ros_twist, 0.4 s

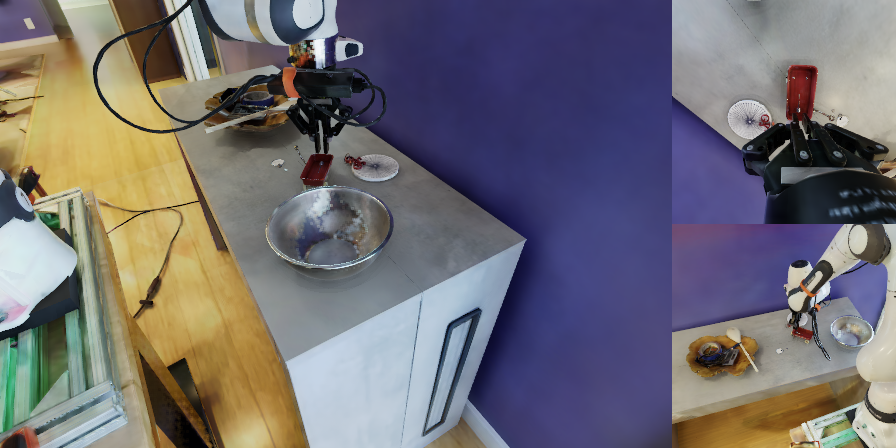R 529 84 69, 1 2 -100, -73 69 1, 13. Camera 199 -530 439, 38 67 -64, 84 -53 -6

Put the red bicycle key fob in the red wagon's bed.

twist: {linear: {x: 0.096, y: -0.018, z: 0.016}, angular: {x: -0.01, y: -0.01, z: 0.88}}
gripper: {position: 0.050}
